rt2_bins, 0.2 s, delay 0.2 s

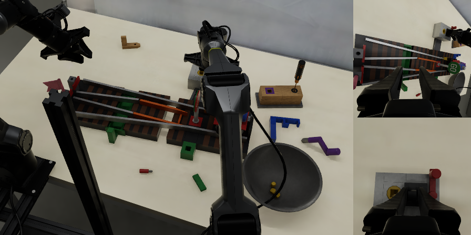R 518 -53 67, 41 7 -91, 17 -98 0, 19. L 292 247 207, 40 -43 -81, 28 -78 56, 28. Camera -360 -317 960, 57 25 -78, 40 -92 0

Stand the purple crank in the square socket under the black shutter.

0 128 128 128 128 128 128 187 128 128 128 128 128 128 183
